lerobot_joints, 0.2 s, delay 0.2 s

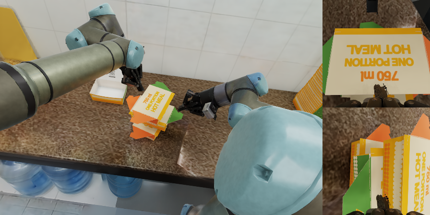R joints 65 -92 128 -127 -46 2, 503 -187 171, 31 64 -71, 31 64 71, 0. L joints 60 -66 82 -109 -118 -93, 574 -17 209, -21 -42 -88, -89 45 0, 1. Camera -25 -14 772, 66 -11 -75, -7 -99 9
{"right_j1.pos": 65.0, "right_j2.pos": -91.7, "right_j3.pos": 127.8, "right_j4.pos": -127.2, "right_j5.pos": -45.8, "right_j6.pos": 1.6, "right_grip.pos": 0, "left_j1.pos": 59.9, "left_j2.pos": -65.6, "left_j3.pos": 82.0, "left_j4.pos": -108.9, "left_j5.pos": -117.9, "left_j6.pos": -93.2, "left_grip.pos": 1}

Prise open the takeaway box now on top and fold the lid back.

{"right_j1.pos": 72.5, "right_j2.pos": -84.7, "right_j3.pos": 128.9, "right_j4.pos": -142.3, "right_j5.pos": -46.3, "right_j6.pos": 11.9, "right_grip.pos": 0, "left_j1.pos": 59.9, "left_j2.pos": -65.6, "left_j3.pos": 82.0, "left_j4.pos": -108.9, "left_j5.pos": -117.9, "left_j6.pos": -93.2, "left_grip.pos": 1}
